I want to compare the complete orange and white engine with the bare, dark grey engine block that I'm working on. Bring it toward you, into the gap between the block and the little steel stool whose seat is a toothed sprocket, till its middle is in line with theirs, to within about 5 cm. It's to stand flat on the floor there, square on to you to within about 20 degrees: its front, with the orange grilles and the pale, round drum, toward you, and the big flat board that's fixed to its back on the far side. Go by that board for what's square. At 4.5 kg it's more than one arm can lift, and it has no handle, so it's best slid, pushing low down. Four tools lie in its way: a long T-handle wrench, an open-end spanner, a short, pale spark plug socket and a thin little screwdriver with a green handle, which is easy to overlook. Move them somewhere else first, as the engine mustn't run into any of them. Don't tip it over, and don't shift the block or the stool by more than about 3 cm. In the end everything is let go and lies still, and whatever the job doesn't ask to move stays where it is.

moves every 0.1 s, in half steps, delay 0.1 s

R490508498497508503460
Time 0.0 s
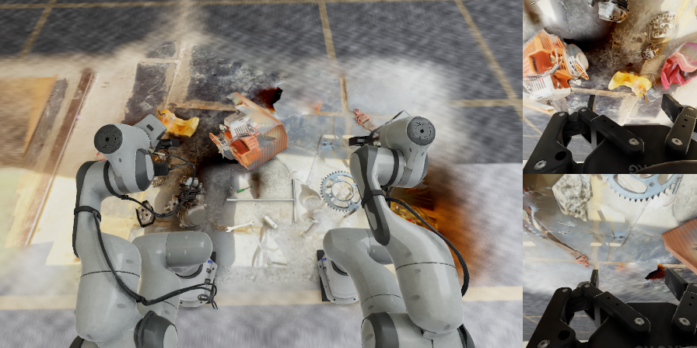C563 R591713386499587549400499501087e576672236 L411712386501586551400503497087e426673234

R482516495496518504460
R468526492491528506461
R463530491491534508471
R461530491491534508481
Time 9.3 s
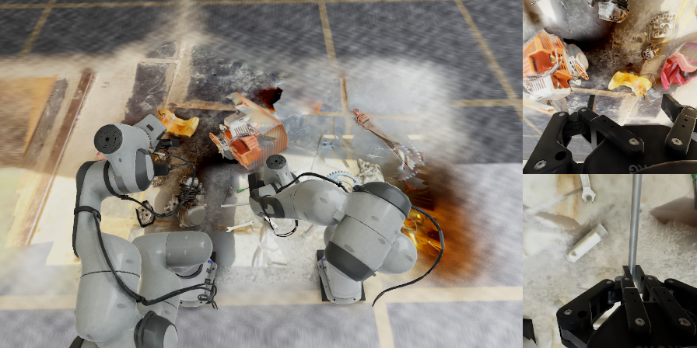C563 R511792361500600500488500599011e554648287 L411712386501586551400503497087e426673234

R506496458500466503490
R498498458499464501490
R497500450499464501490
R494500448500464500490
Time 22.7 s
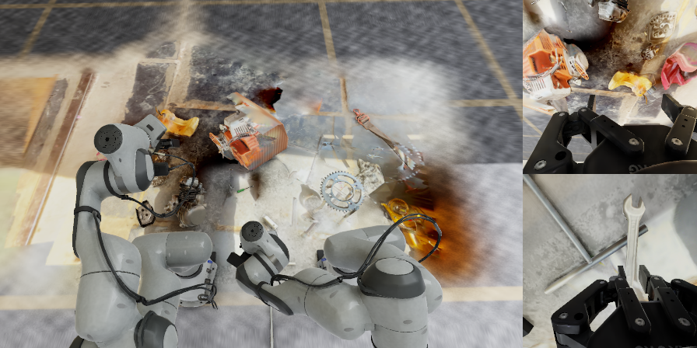C563 R492798304501600500415501553024e566661249 L411712386501586551400503497087e426673234

R491502442500466500490
R485504442500466500490
R484504443499466501490
R484506446500466500490e507504493
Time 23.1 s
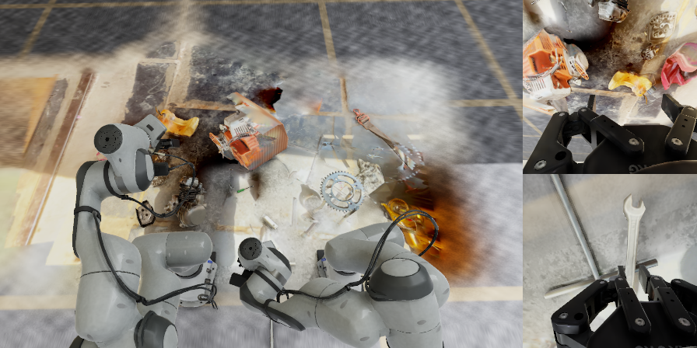C563 R490798292500600499405501530024e571660249 L411712386501586551400503497087e426673234

R484506449500466500490e506506489
R486508460501468501490
R489510472501470501490
R492522480500482500490
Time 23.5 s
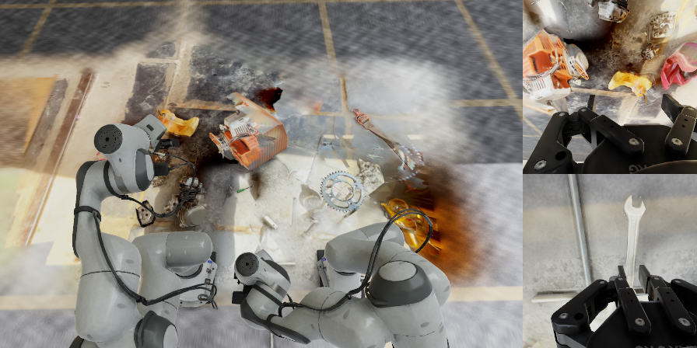C563 R488800282500600500400500505024e571661248 L411712386501586551400503497087e426673234

R489530480
R489532486
R492524486
R494516491
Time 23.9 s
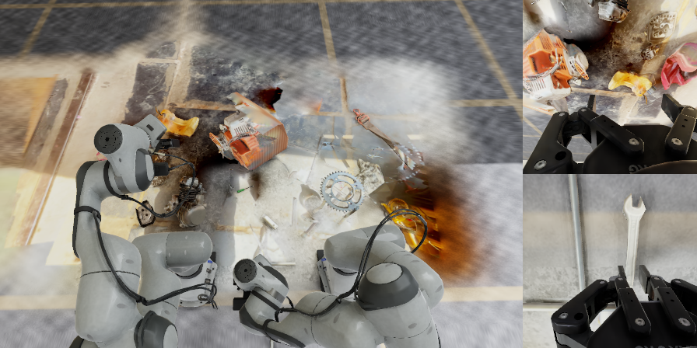C563 R487805278501600499400501500024e567662248 L411712386501586551400503497087e426673234

R494514497
R496514501
R496516501
R497516500
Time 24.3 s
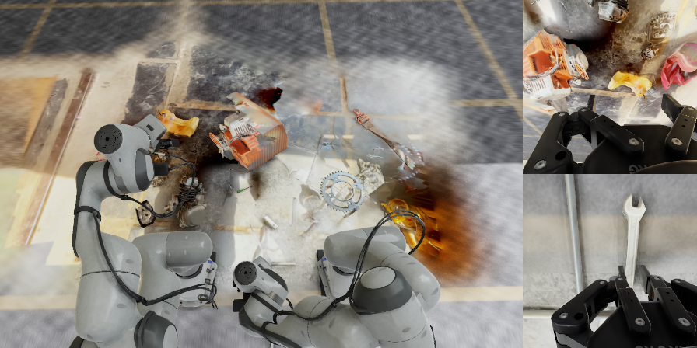C563 R487808278501600499400501500024e565663246 L411712386501586551400503497087e426673234

R496516499
R494514500
R494508500
R496502501
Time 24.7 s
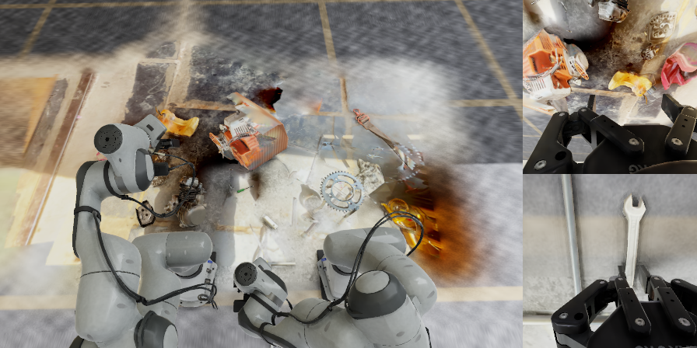C563 R486811277501600500400501500024e563665245 L411712386501586551400503497087e426673234

hold
hold
R497498500499500501528 L513510499497508503460
R497496500499500501528 L527520496493516504460
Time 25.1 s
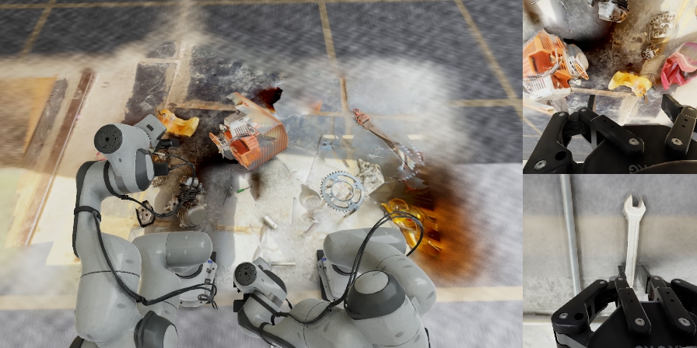C563 R486811278501600500400501500024e563665245 L411712386501586551400502498086e425673235

R500484500500500500528 L545532495490524507460
R500474500500500500520 L552536497489530508467
R506462506501500499511 L555540494487532510476
R508458514 L554540495486532508485
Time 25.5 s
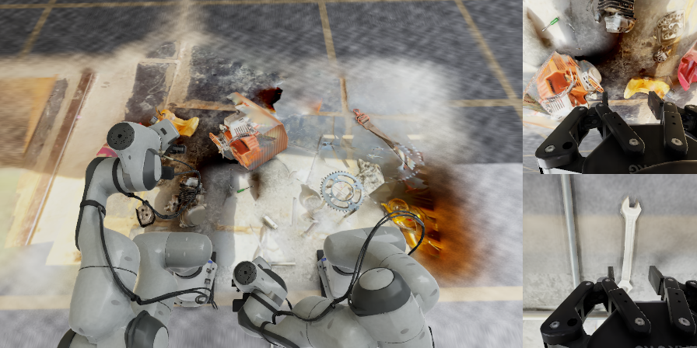C563 R486807278500600499400500500051e565663246 L420718385505590544401498517052e420671236

R514468526500494500500 L554538495487532510495
R514480528500486500500 L554538495487532510500
R516492546500482500500 L554538495487532510500
R515494553500482500500 L552540494486532508500
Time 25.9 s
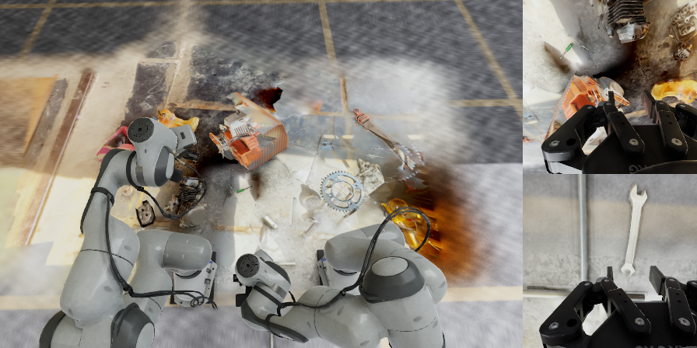C563 R488802283500600500400500493052e569659251 L432727383508594533409494540041e414667242

R519496560500482500500 L552540497487532507500
R517496561500482500500 L551538495489532508500
R518496558500482500500 L550538497489530508500
R518496558500480500500e488492517 L545538498487530510500
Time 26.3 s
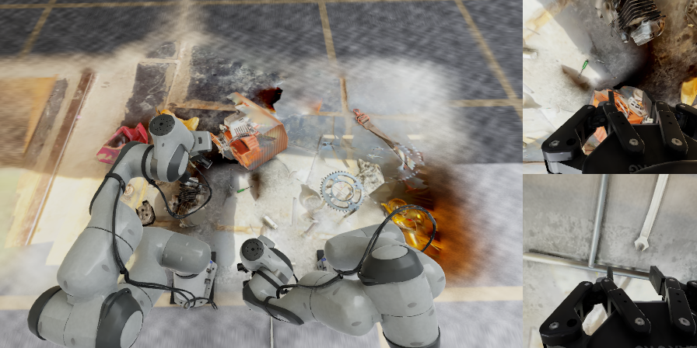C563 R491801295500600500402500480052e567656255 L443735382509597522421493562041e409660251

R519496560500480500500e487494515 L542540501487532510500
R516496560500482500500 L541538502487532510500
R517496561500482500500 L537540501487532510500
R519498560499482499500 L535540502486532508500
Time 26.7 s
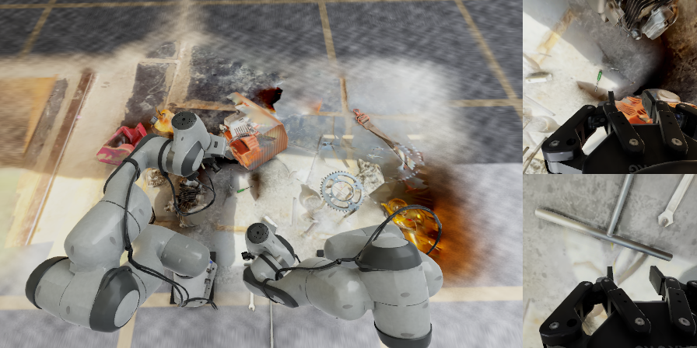C563 R495800308500600500406500466052e565655259 L452744381506599511439495579041e409653263

R519496560499482499500 L533540502487532507500
R516496560500480500500 L531540503489532508500
R515496553500482500500 L534548503491520506500
R515498547500486500500 L535558505497508503500
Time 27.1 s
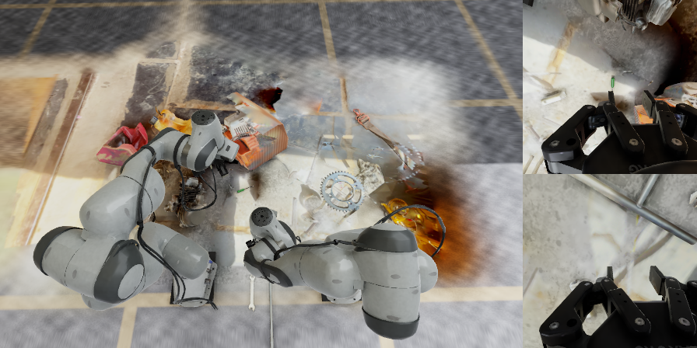C563 R499799320500600500411500454052e561652265 L458753380501600501458499591041e412648275

R511498540500488500500 L534556506500504500500
R511498537500488500500e486498511 L530558502
R512498538500488500500e486500511 L530560505
R512498541500488500500 L531570506
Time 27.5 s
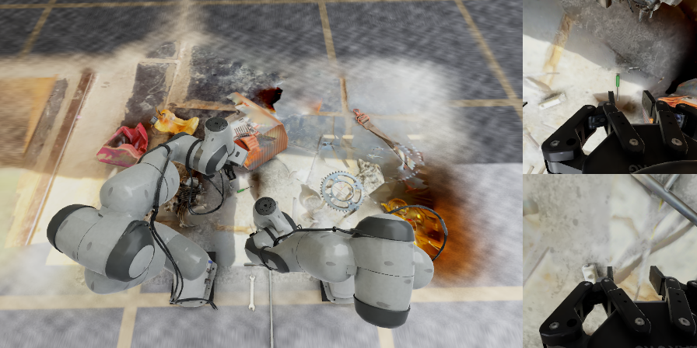C563 R502799328500600500416500445052e559651270 L465765381500600500461500592041e417645285

R505498523500492500500 L518542505
R505498523500492500500 L514540506
R507498530500490500500 L514548506
R513498543500488500500 L521574507
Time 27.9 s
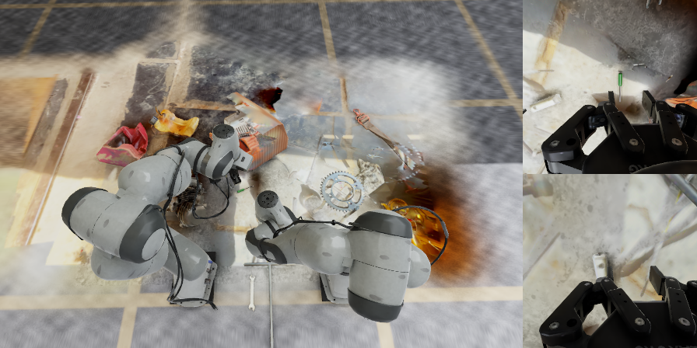C563 R503798334500600500420500440052e557651272 L468775382500600500461500592041e422644294

R507500527499492501500 L517550506
R503498517500494500500 L510536507
R504498516501494499500e492504497 L506534506
R505498523501494499500 L508550506
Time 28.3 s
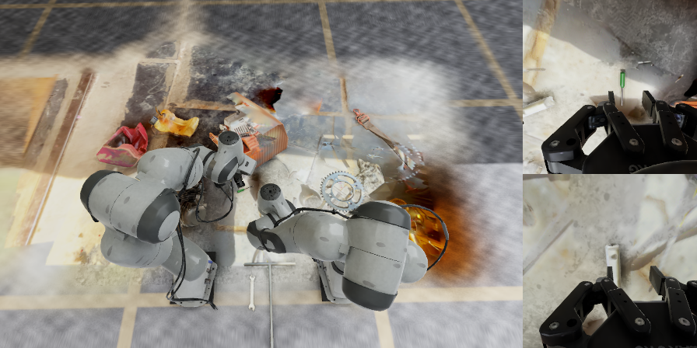C563 R505798339500600500424500435052e556650277 L471785383500600500461500592041e428644304

R504498518 L510546507
R500498511500496500500 L508526506
R503500509 L504520504
R503500509 L504520504
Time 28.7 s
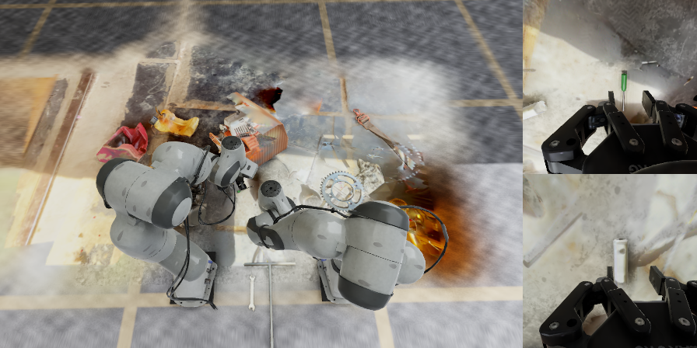C563 R506798342500600500426500433052e555650277 L472793384500600500461500592041e433645312

R501500510499498501500 L504520504
R500500508 L504516504
R501500510500496500500e493502498 L504514501
R501498507e493504493 L504514501
